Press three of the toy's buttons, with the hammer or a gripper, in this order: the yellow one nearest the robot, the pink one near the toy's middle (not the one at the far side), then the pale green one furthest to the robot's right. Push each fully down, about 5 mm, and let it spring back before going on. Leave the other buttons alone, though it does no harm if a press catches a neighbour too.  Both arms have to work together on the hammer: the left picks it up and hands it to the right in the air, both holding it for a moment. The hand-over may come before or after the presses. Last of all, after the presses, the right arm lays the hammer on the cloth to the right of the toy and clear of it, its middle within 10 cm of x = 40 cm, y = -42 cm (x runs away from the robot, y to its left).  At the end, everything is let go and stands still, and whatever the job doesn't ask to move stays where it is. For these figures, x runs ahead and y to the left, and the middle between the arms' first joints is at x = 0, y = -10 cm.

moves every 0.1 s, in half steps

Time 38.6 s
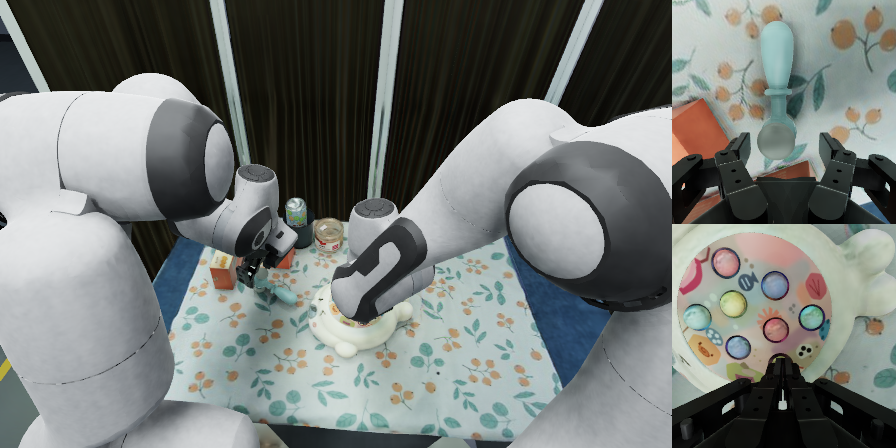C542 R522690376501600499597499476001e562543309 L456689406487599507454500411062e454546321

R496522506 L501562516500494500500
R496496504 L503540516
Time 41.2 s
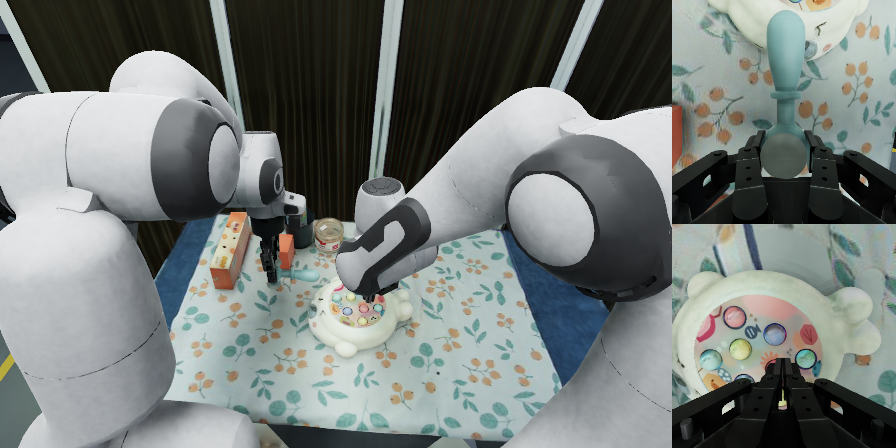C542 R526685388501600502597500475001e564543311 L468679398505595468504468405034e455547323

R547504488494502500499 L549478474465454482490
R529522481494502500499 L549476474465454482490
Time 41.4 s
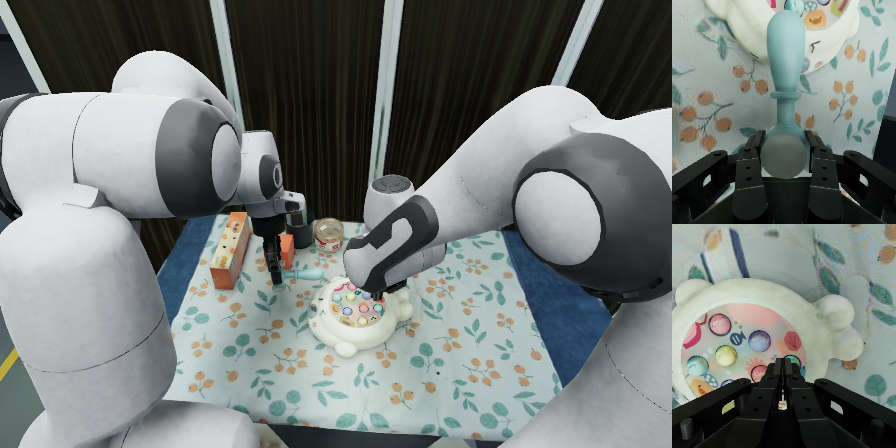C542 R529685388501600502597499474001e565543310 L470679396510592463511462408034e455548324

R511530481494502502499 L551474475467456482490
R501532484 L551472475467456480490
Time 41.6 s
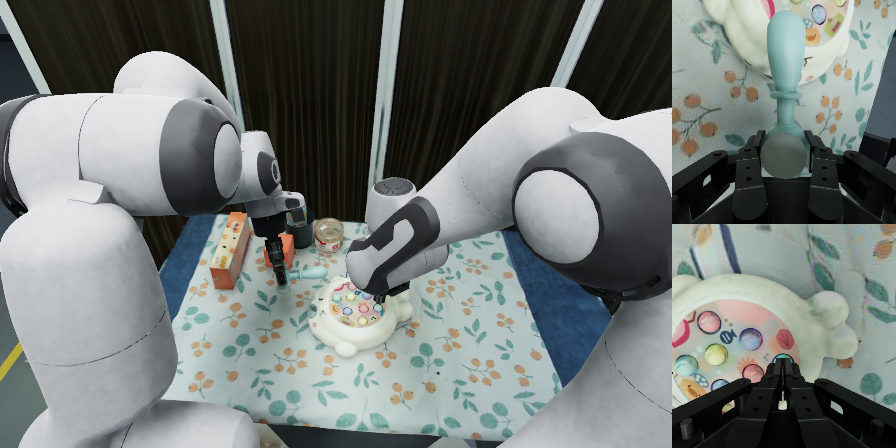C542 R531687387502600501597498474001e565543311 L474678394518588456522453415034e454549326

R498532490 L553470475467456480490
R496530494 L553468475467454480490
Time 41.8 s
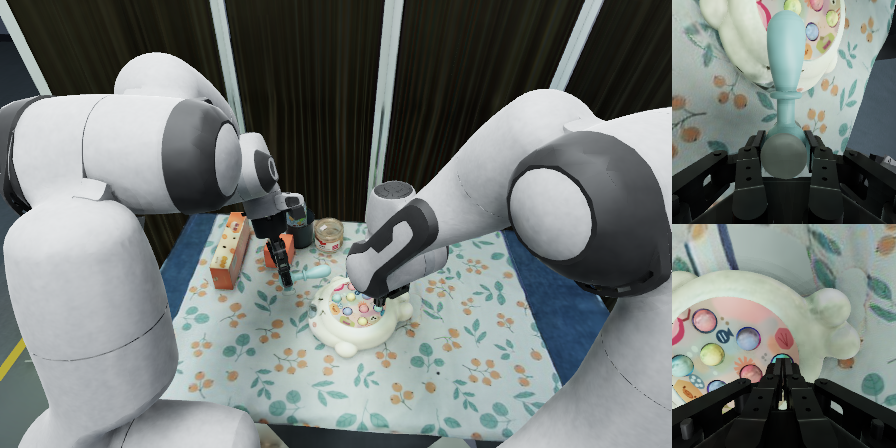C542 R531688386502600500597498474001e565544312 L477677392526584452530445422034e454550328

R496528496 L551468477469454479490
R498524496 L551468477469456479490
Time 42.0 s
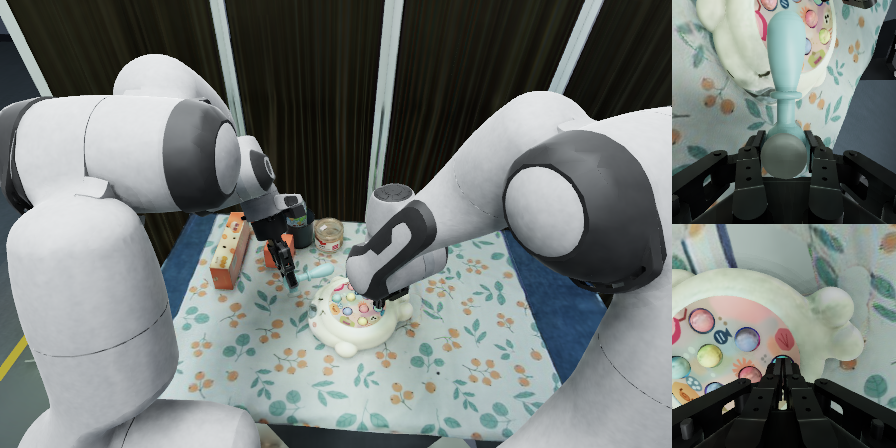C542 R531690386502600500597498475001e564544313 L479676390534579449537439430034e453550329

R498522498 L551466477469456479490
R498520498 L551464477469456479490
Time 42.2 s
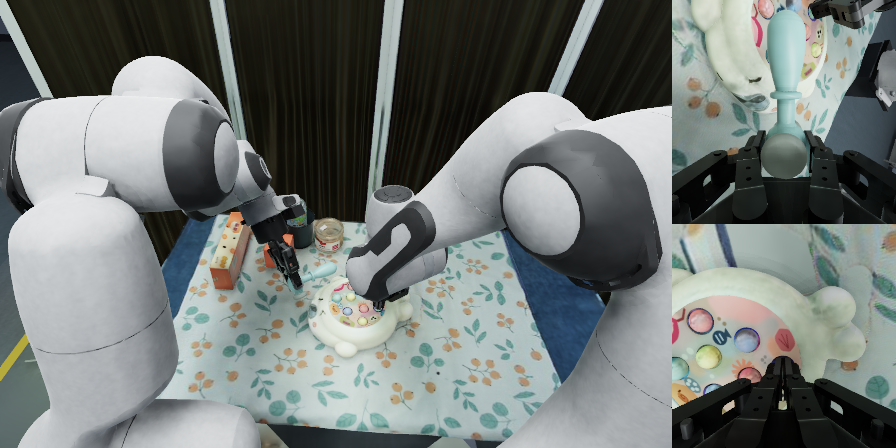C542 R531690386501600500597499474001e564545314 L482676389540575448541434437034e453551330

R498518498 L553464477469454479490
R498518498 L551464477469454479490
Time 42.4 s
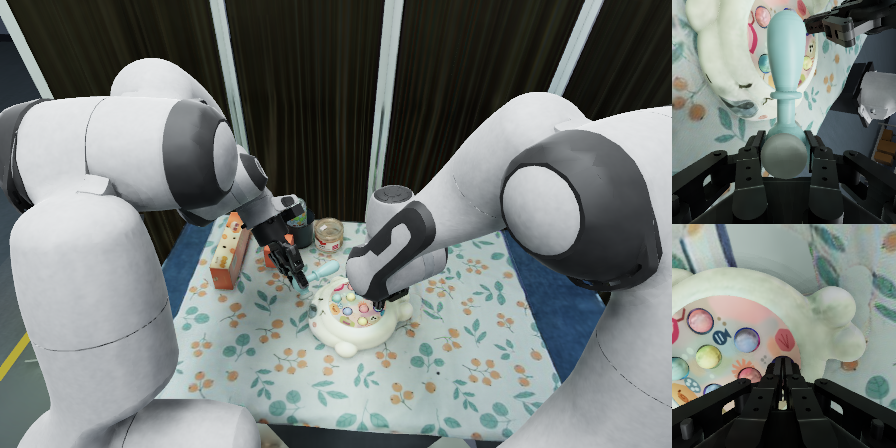C542 R531690386501600500597499474001e564545314 L485675387548570447546428447034e452551330

R498518498 L551464473469454479490
R498518498 L545466472471458481490
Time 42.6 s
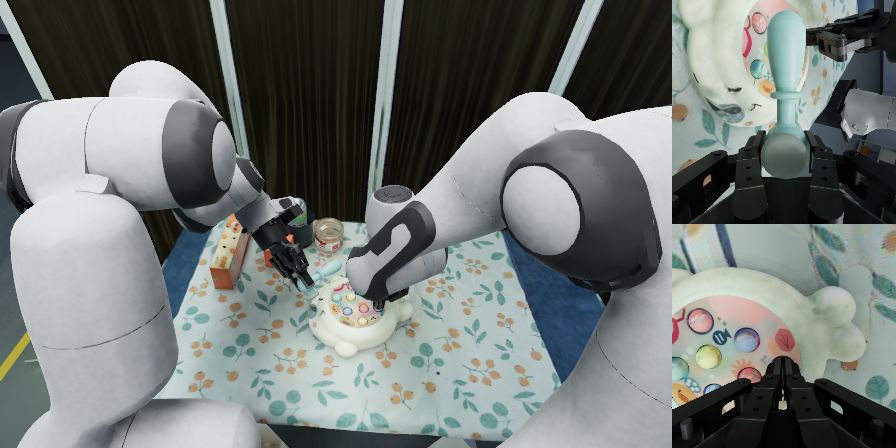C542 R531690386501600500597499474001e564545314 L489674386558563448549422461034e451552331

R498518498 L537468476479466483490
R498518498 L533468480483470485490
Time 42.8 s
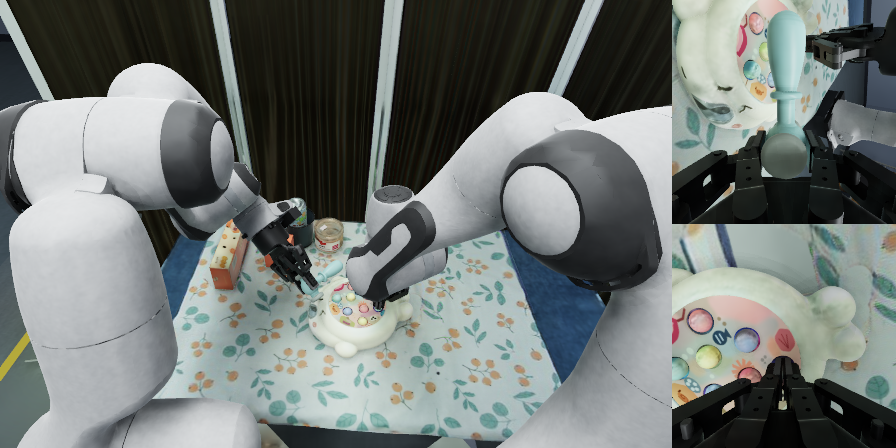C542 R531690386501600500597499474001e564545314 L491673384563559449551419470034e451552331

R498518498 L529466483485474485490
R498518498 L529466483487476485490
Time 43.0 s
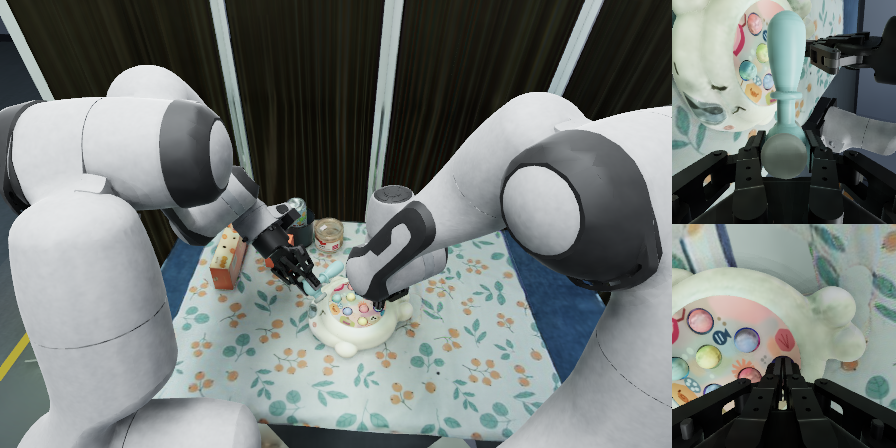C542 R531690386501600500597499474001e564545314 L492673383567556450551417476034e450552331

R498518498 L527464483487476485490
R498518498 L521466487491482486490
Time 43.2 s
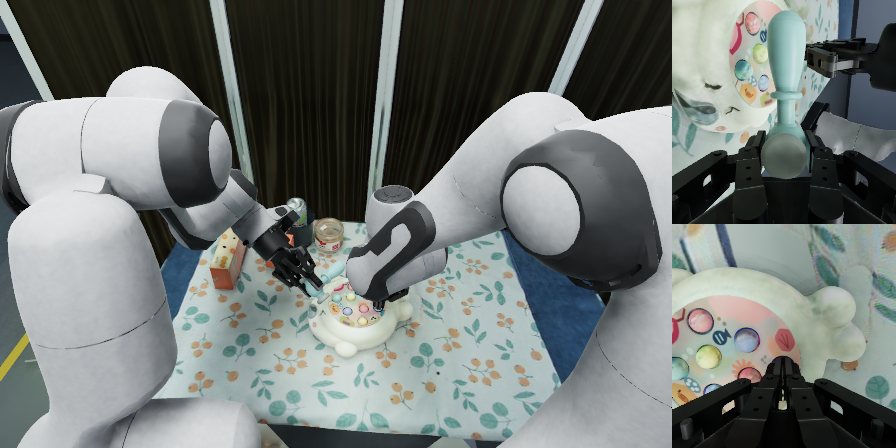C542 R531690386501600500597499474001e564545314 L493673383569554451551416480034e450552331

R498518498 L521466487491482488490
R498518498 L521464487491480488490
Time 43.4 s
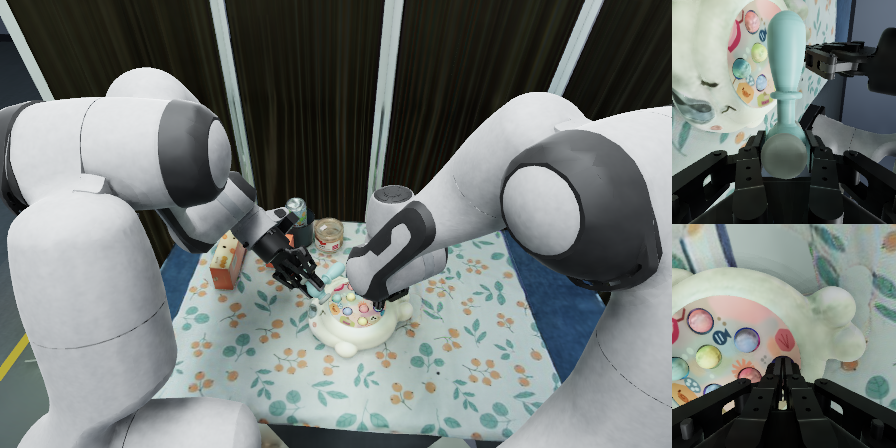C542 R531690386501600500597499474001e564545314 L494673382571551452551415485034e450552331

R498518498 L519464489495482488490
R498518498 L515464489497488488490
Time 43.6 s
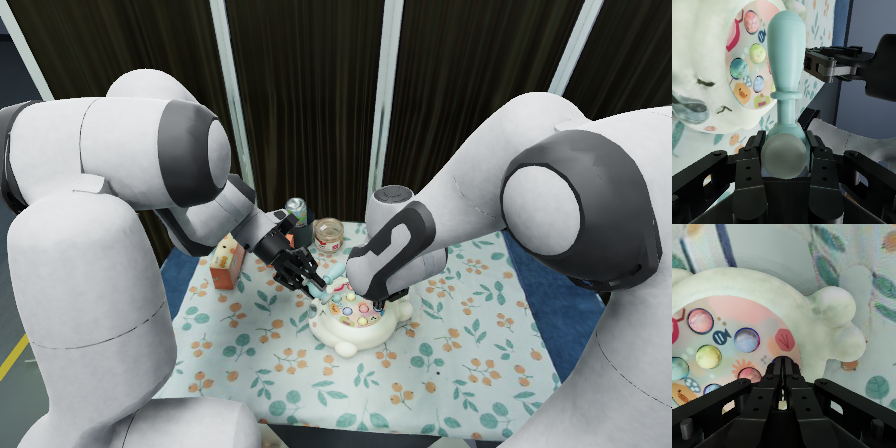C542 R531690386501600500597499474001e564545314 L495673382573550453551415489034e450552331

R498518498 L512464491502492490490
R498518498 L510464494502494490490
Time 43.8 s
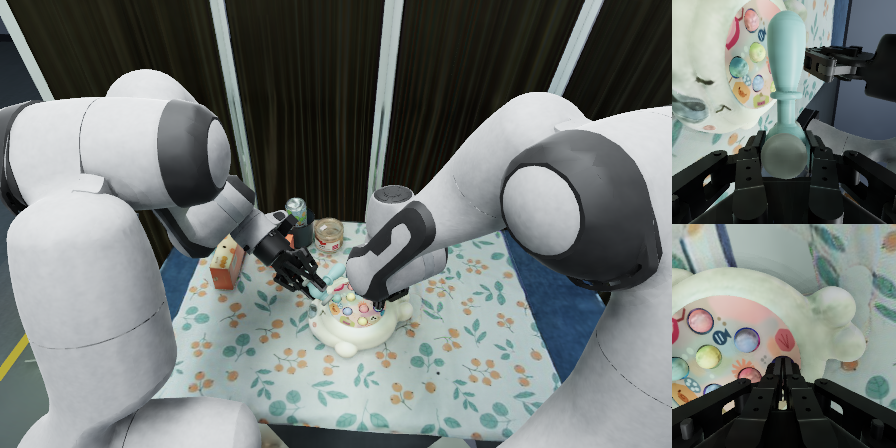C542 R531690386501600500597499474001e564545314 L495673381574549454551414490034e450552331

R498518498 L510464496504494490490
R498518498 L510464496504494490490
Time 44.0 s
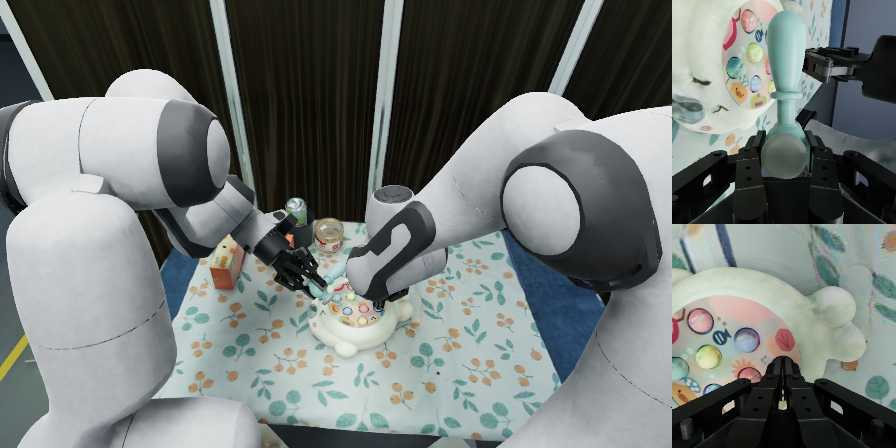C542 R531690386501600500597499474001e564545314 L496672381575548454550414491034e450551330

R498518498 L508468494504494492490
R498518498 L504478494504498496490
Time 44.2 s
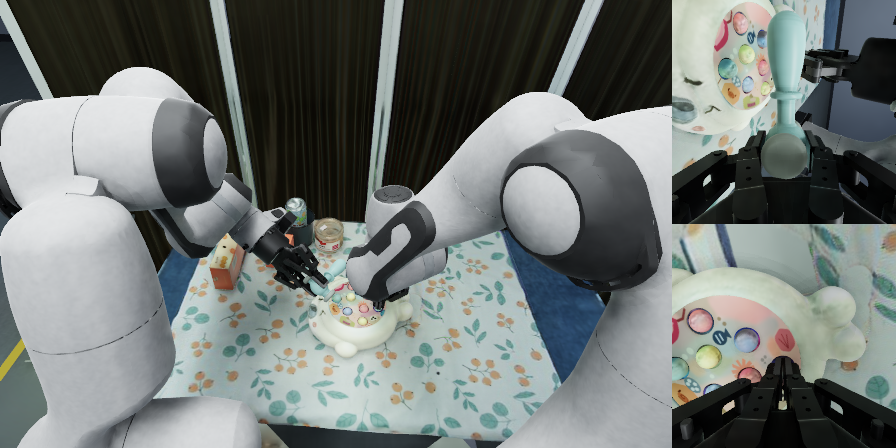C542 R531690386501600500597499474001e564545314 L496669381576547456548413491034e449550329

R498518498 L504488494
R498518498 L502498496
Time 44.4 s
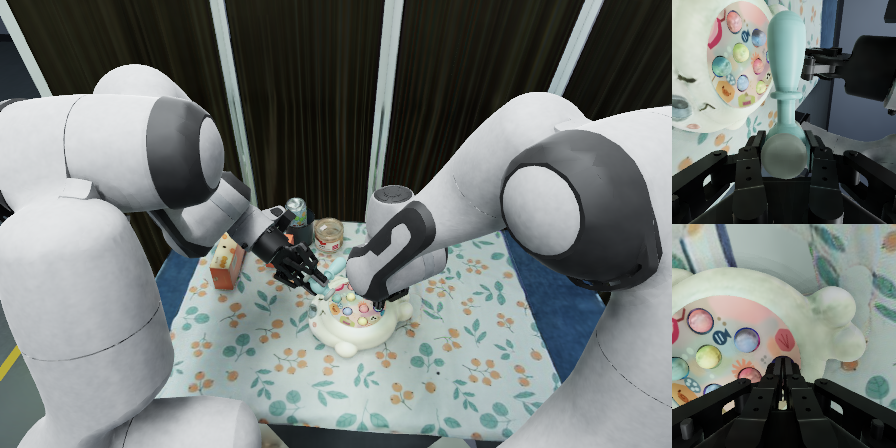C542 R531690386501600500597499474001e564545314 L496668381577547456548413491034e449549327

R498518498 L502504498
R498518498 L500508502
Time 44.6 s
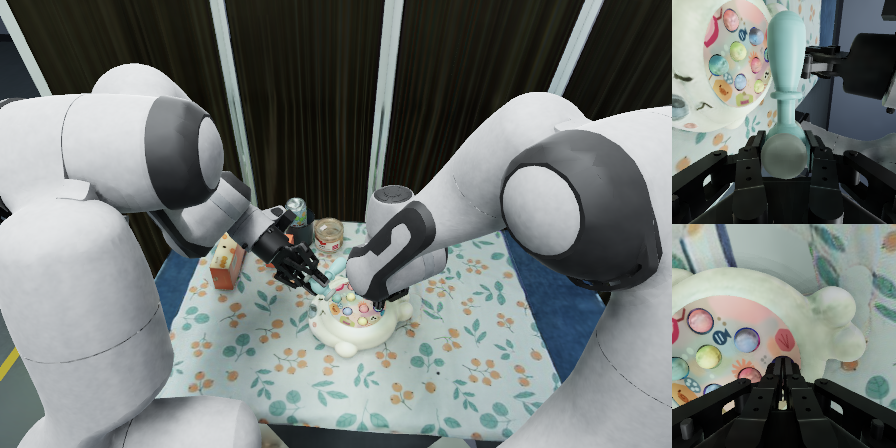C542 R531690386501600500597499474001e564545314 L497667380577547456548413491034e449549327

R498518498 L500508504
R498518498 L500506504
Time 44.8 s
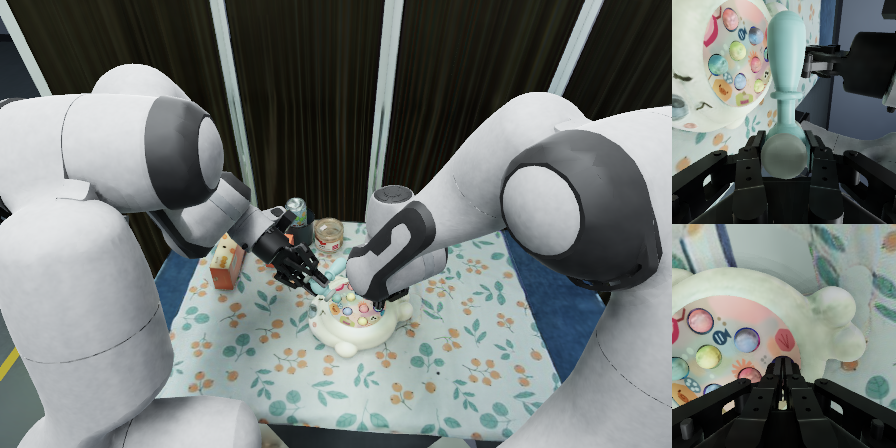C542 R531690386501600500597499474001e564545314 L497667380577547456548413490034e449549327

R498518498 L500506504
R498518498 L500506504
R498518498 L500506504
R498518498 L500506504
R498518498 L500506506
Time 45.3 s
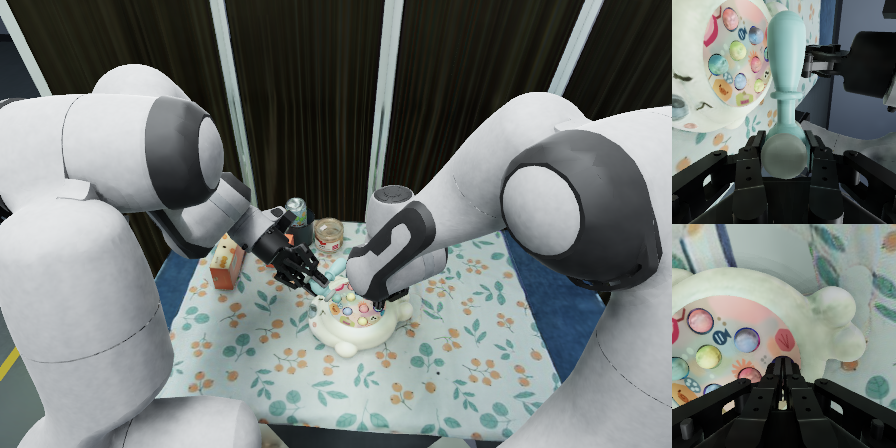C542 R531690386501600500597499474001e564545314 L497668380577547456547413490034e449549327

R498518498 L500506506
R498518498 L500504506
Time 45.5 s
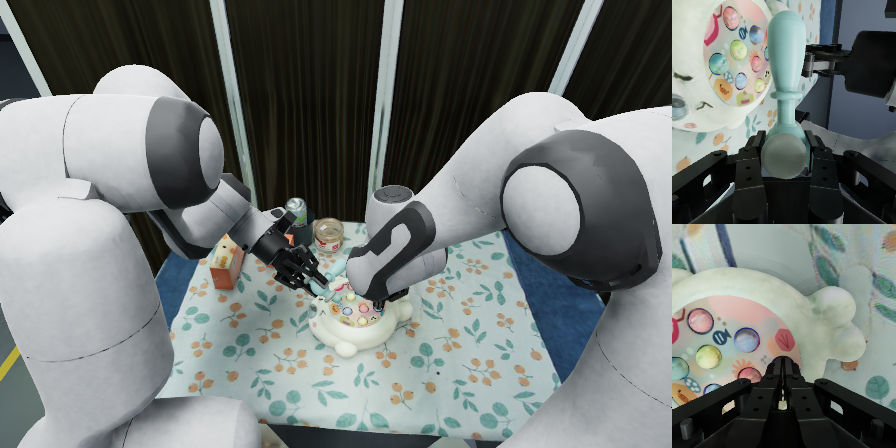C542 R531690386501600500597499474002e564545314 L497668380577546456547412490034e449549327

R498518498 L500502508
R498518498 L500500506
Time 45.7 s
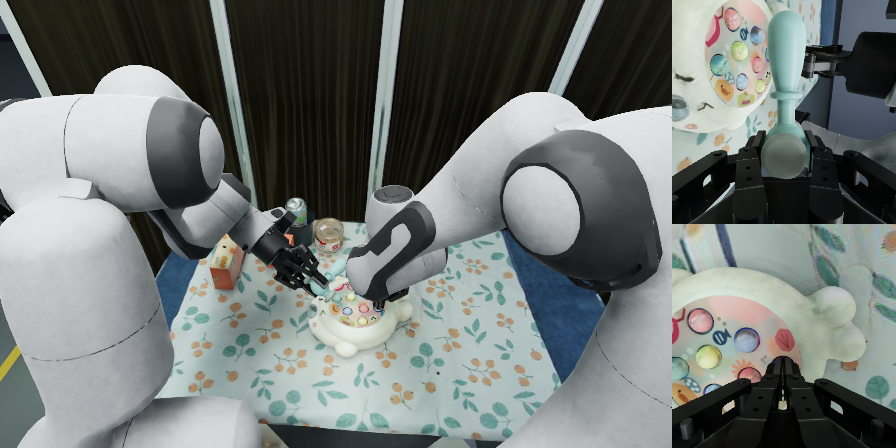C542 R531690386501600500597499474002e564545314 L497668380577547456547413490034e449549328

R498518498 L500500504
R498518498
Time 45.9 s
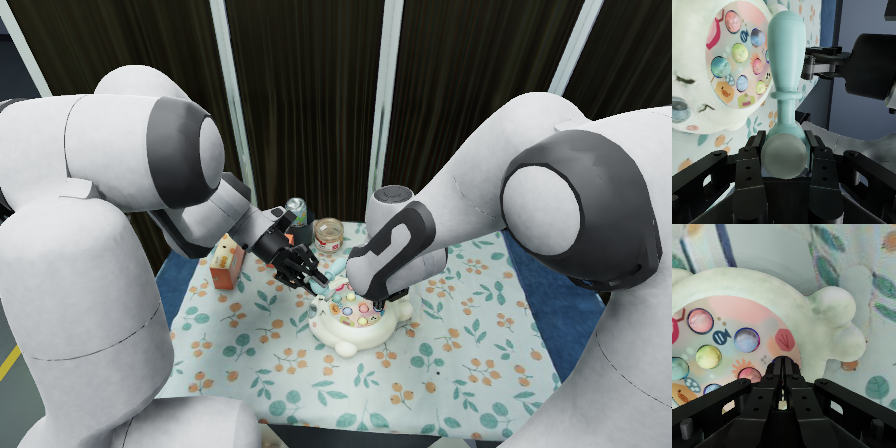C542 R531690386501600500597499474002e564545314 L496668381577547456548413490034e449549328

R498518498
R498518498
R498518498
R498500498
R498480498
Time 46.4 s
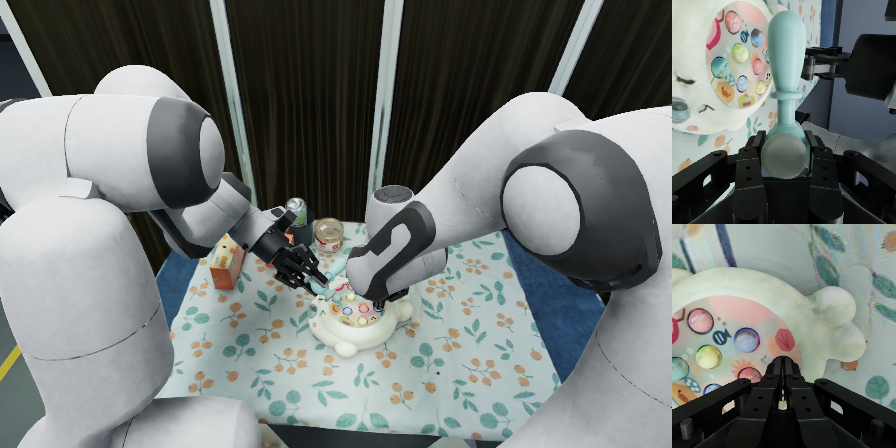C542 R531690386501600500597499474002e564544313 L497668381577547456548413490034e449550328

R492448506498508510540
R487416515499514518540
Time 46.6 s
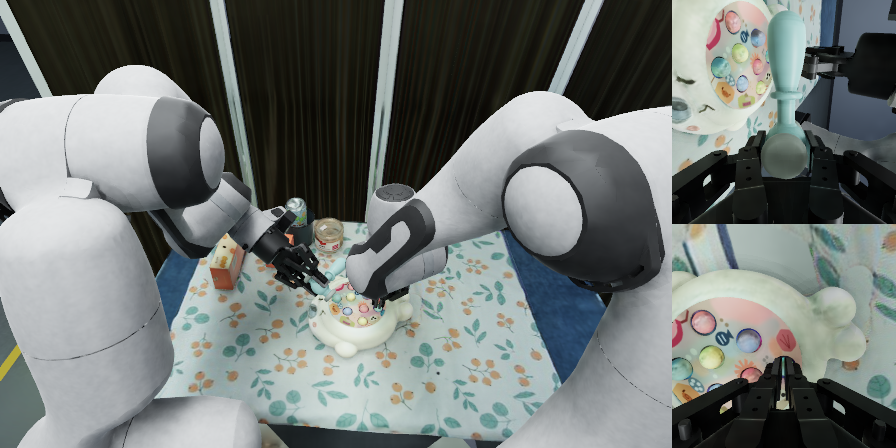C542 R530689387499600500596501472009e565544312 L497668381577547456548413490034e449550328

R479398523499520528540
R475390527498524534540
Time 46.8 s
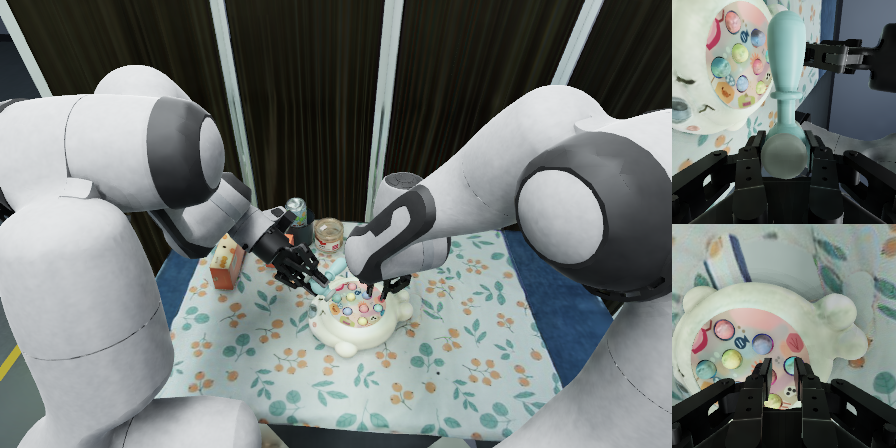C542 R529684389494600501595506469021e566543310 L497668381577547456548413490034e449550328

R473394527496526538540
R471400525494528540540
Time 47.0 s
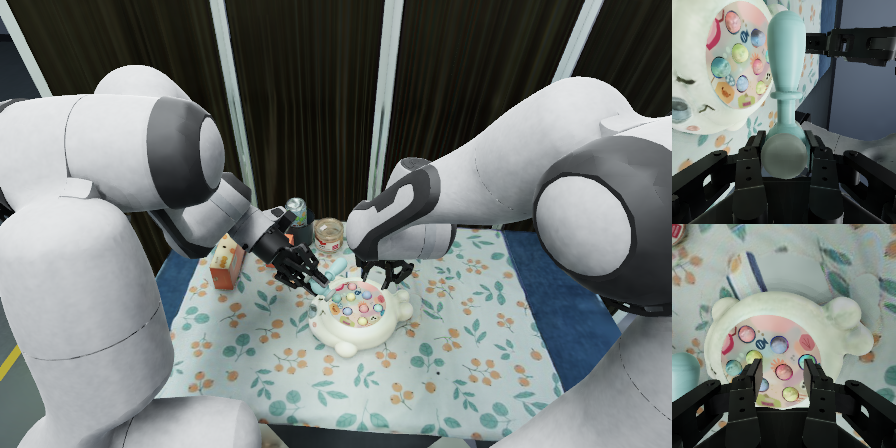C542 R527675393482598503590517460042e568541305 L497668381577547456548413490034e449550328

R465404528494528542532
R461406528494526544523
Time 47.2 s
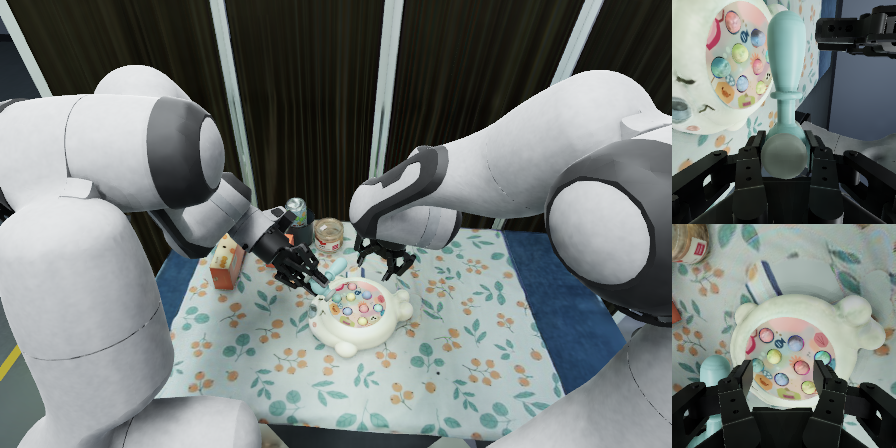C542 R526669396473596505584526453059e569540303 L497668381577547456548413490034e449550328

R444424533494520536515
R428442538495516530507
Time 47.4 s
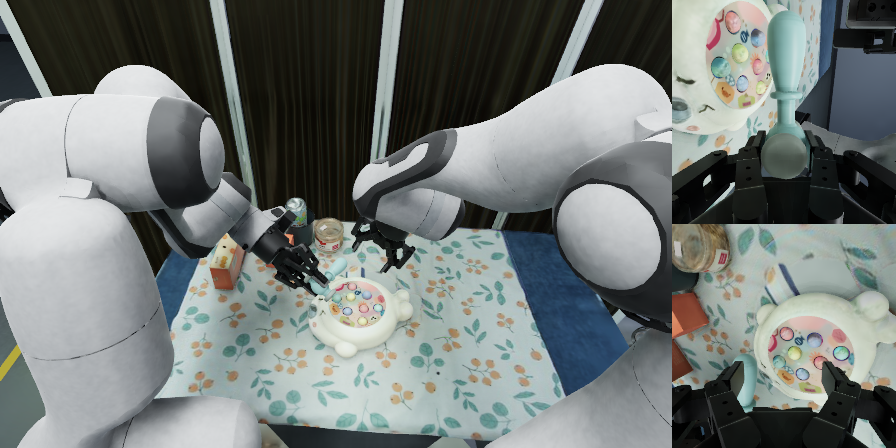C542 R523664399465593507579533448069e569540302 L497668381577547456548413490034e449550328

R437462525495508520500
R436496511495502514500
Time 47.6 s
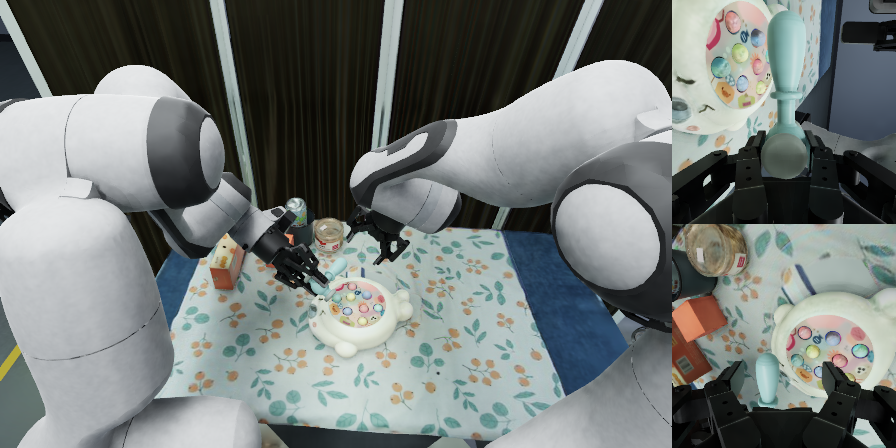C542 R519661402461592509576537447069e569540302 L497668381577547456548413490034e449550328

R440524499492500508500
R450528494492500506500
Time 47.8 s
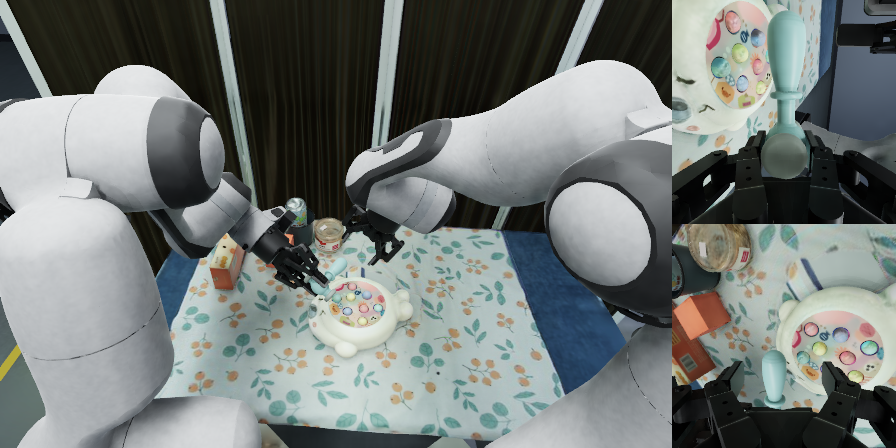C542 R517662402460591508575537446069e568540303 L497668381577547456548413490034e449550328

R452534496494500504500
R458532500
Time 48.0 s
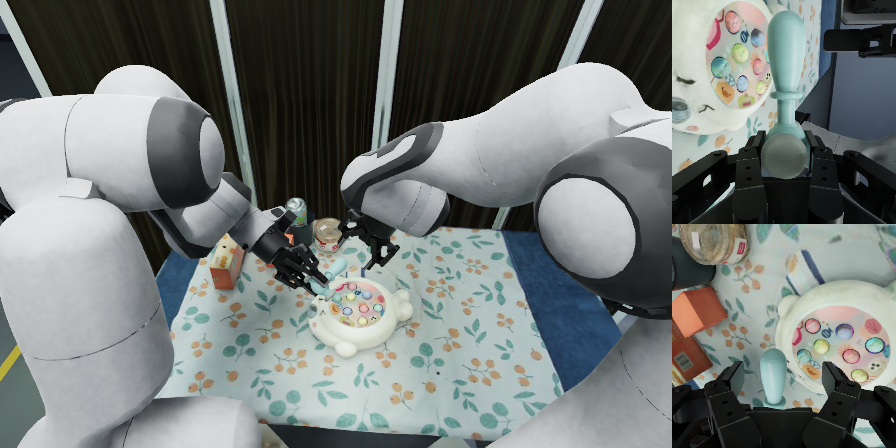C542 R515664401460591506576537446069e567541305 L497668381577547456548413490034e449550328

R460528500
R462522500
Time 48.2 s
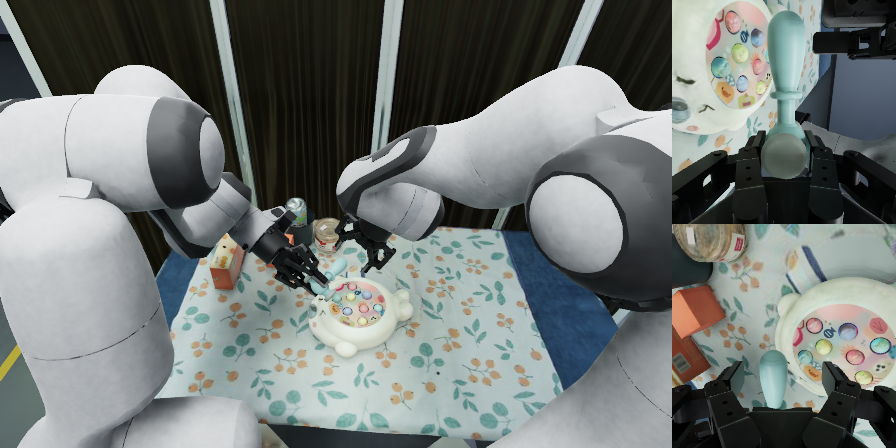C542 R513667401460592505576536445069e566542307 L497668381577547456548413490034e449550328

R466518500
R468514500
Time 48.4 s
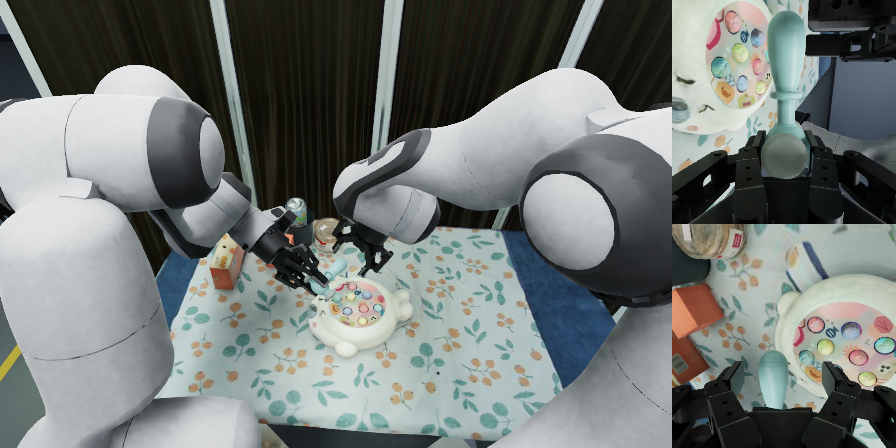C542 R512669400460592505575536445069e566543309 L497668381577547456548413490034e449550328

R470514499
R470512499
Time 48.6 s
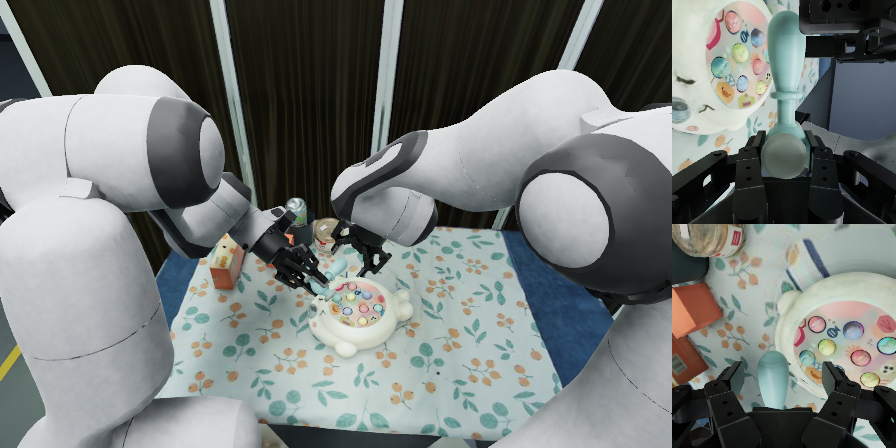C542 R511670400460592505575536445069e565543310 L497668381577547456548413490034e449550328

R470514499
R472510501
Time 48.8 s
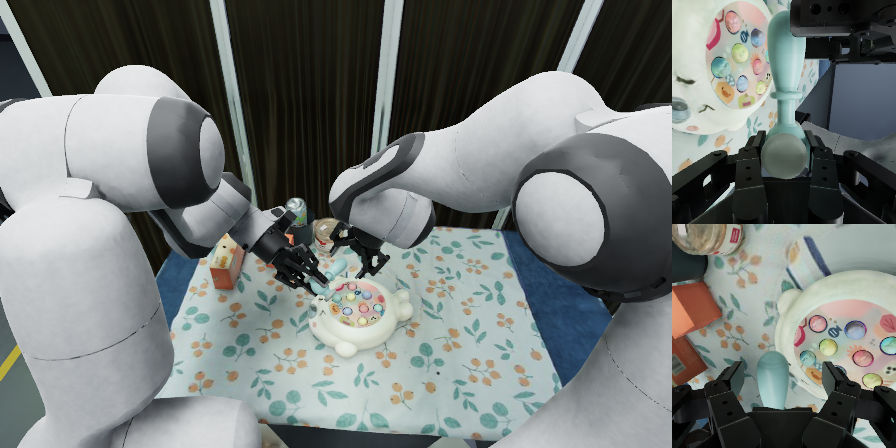C542 R510672400460592505575536445069e565543311 L497668381577547456548413490034e449550328

R474506501
R478502503
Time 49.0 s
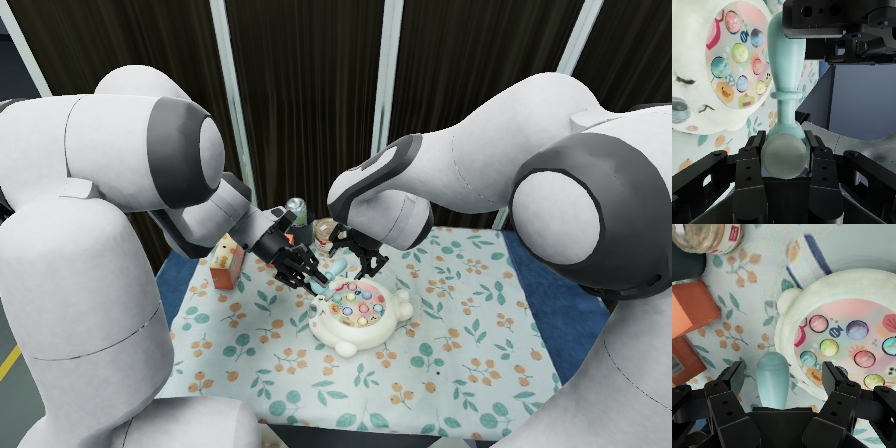C542 R510673400460592505575536445069e564544311 L497668381577547456548413490034e449550328

R480498503
R480496503
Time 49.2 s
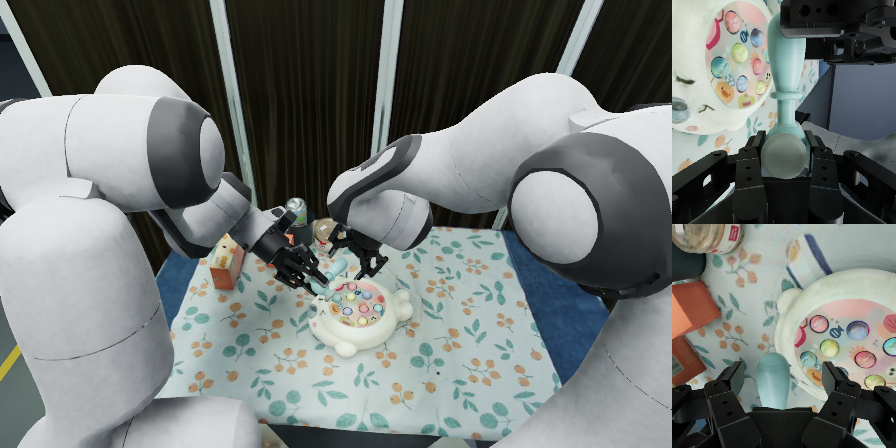C542 R509673400460591505575536445069e564544312 L497668381577547456548413490034e449550328

R480496503
R484496501
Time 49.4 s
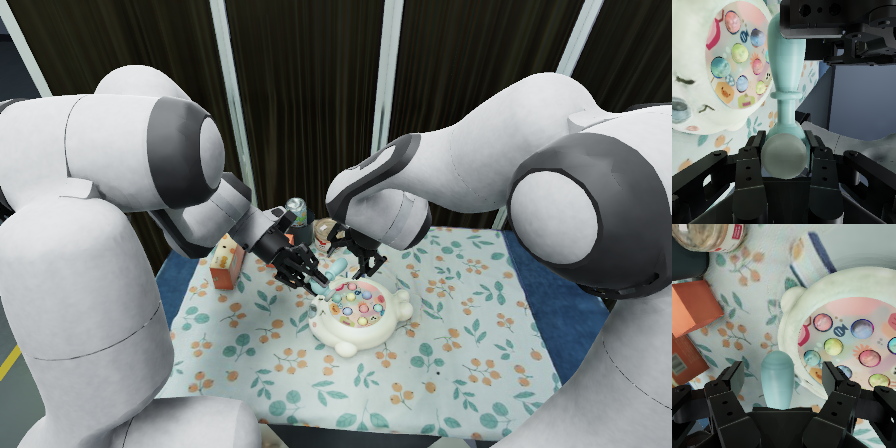C542 R508672400459591505575537445069e564544312 L497668381577547456548413490034e449550328

R488498501
R496500500
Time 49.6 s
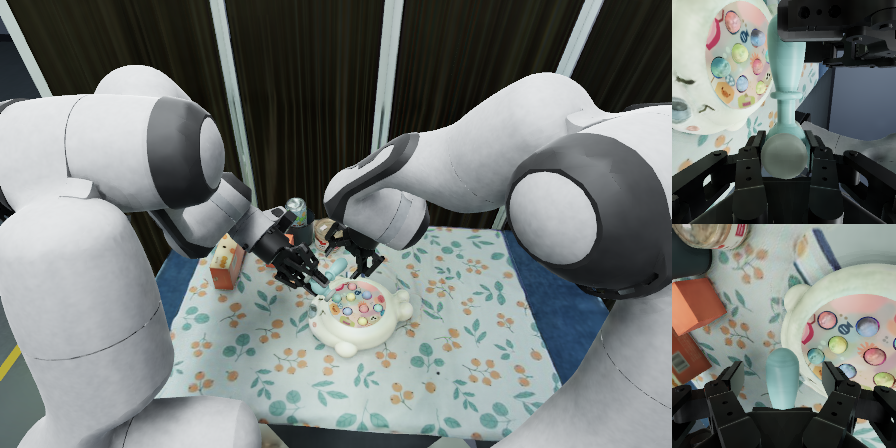C542 R507672400459591505575537445069e564544312 L497668381577547456548413490034e449550328

hold
hold
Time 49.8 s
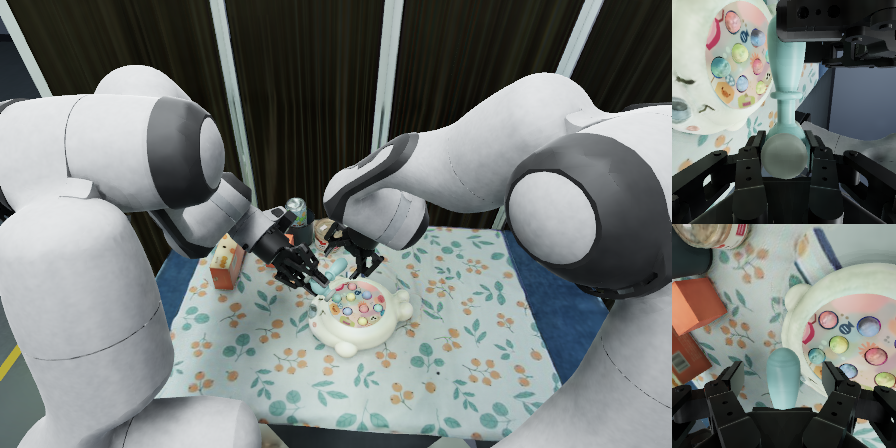C542 R507672400458591505575537445069e564544312 L497668381577547456548413490034e449550328

hold
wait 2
R502500500500500500460
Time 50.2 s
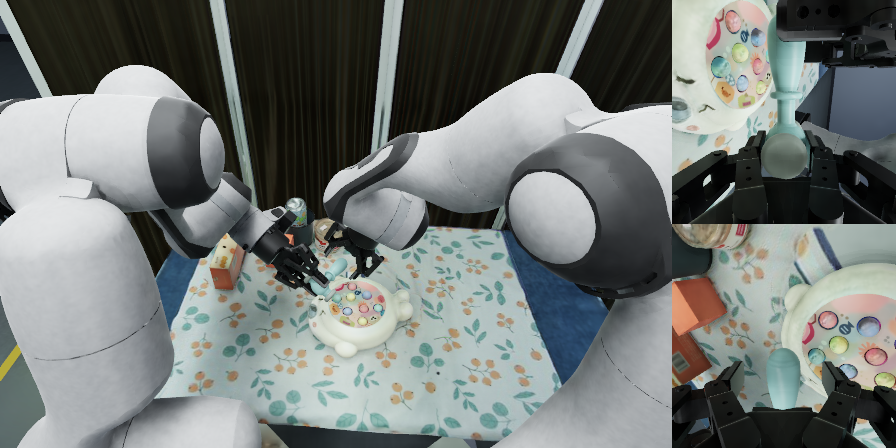C542 R507672400459591506575537445068e564544312 L497668381577547456548413490034e449550328

R502500500500500500460
R502500500500500500460
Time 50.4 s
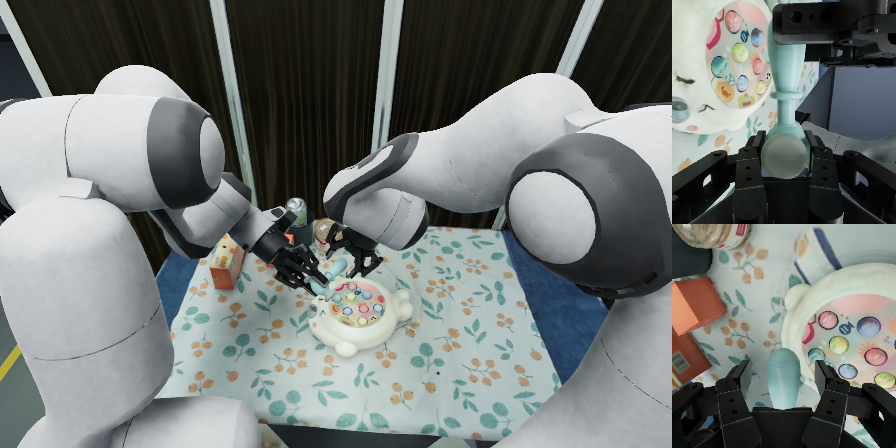C542 R507672400459591506575537445053e564544312 L497668381577547456548413490034e449550328

R502500500500500500460
R502500500500500500460
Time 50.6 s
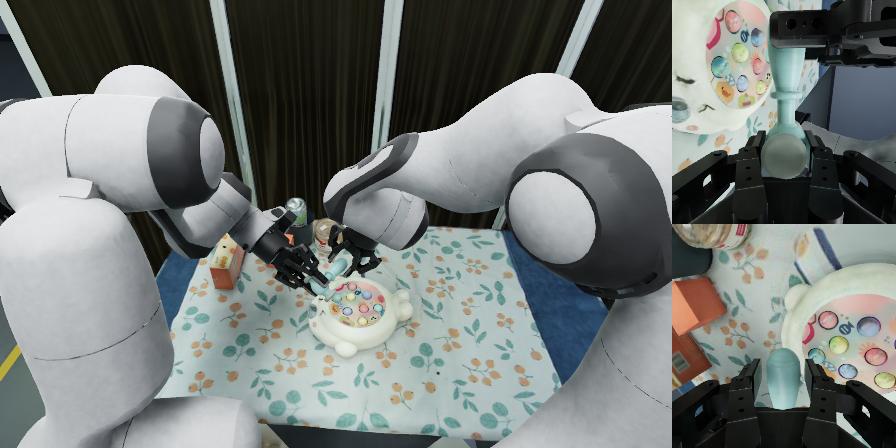C542 R507672400458591506575538445035e564544312 L497668381577547456548413490034e449550328

R502500500500500500460
R502500500500500500469
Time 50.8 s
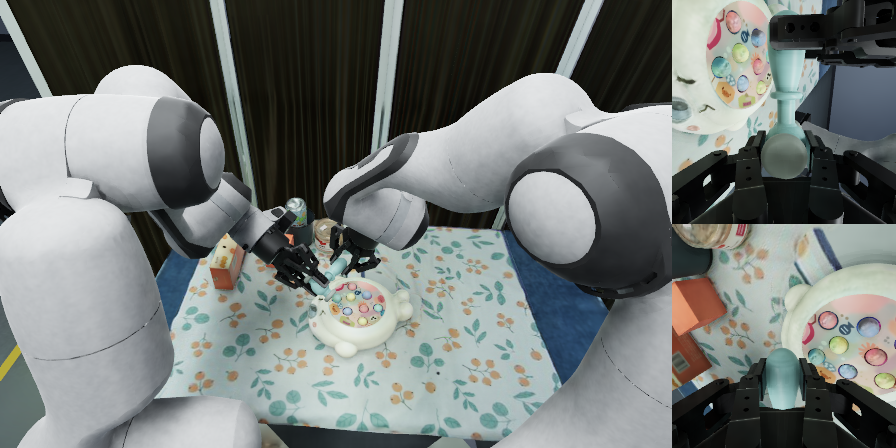C542 R507672400458591506575538445028e564544312 L497668381577547456548413490034e449550328

R502500500500500500472
R502500500500500500472
R502500500500500500472
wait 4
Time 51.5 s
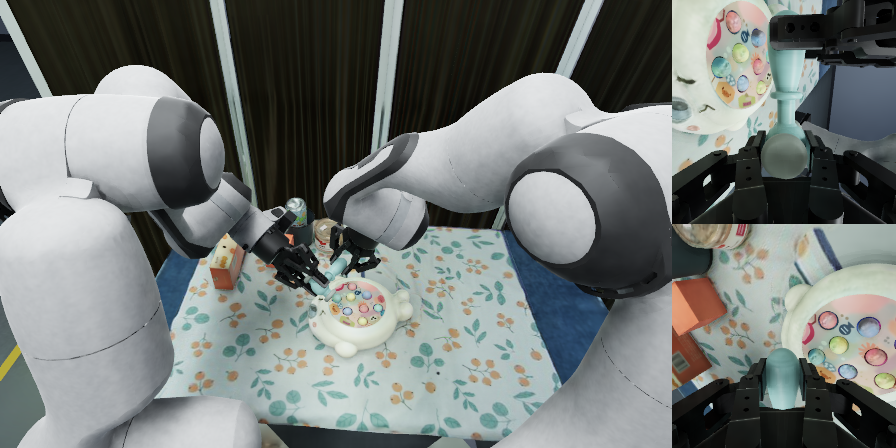C542 R507672400458591506575538445028e564544312 L497668381577547456548413490034e449550328

L498498500500500500534
L496498502500500500534
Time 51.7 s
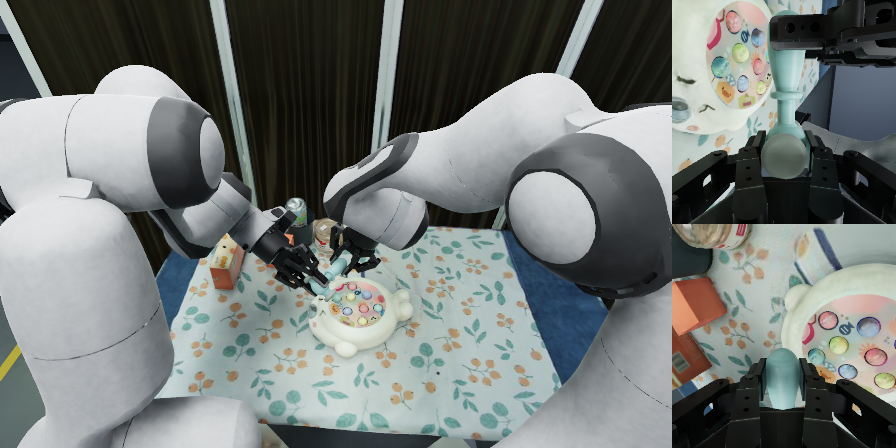C542 R507672400458591506575538445028e564544312 L497668381577547456548413490034e449550328

L494496502500500500534
L492496504500500500526
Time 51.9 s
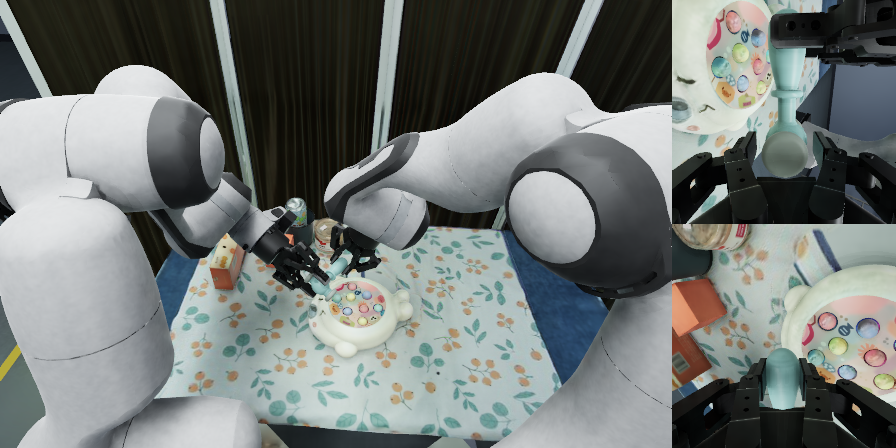C542 R507672400458591506575538445028e564544312 L497668381577547456548413490056e449550328

R518502497500500498490 L482486509500500500517
R538506494500498494490 L471478515500500500508
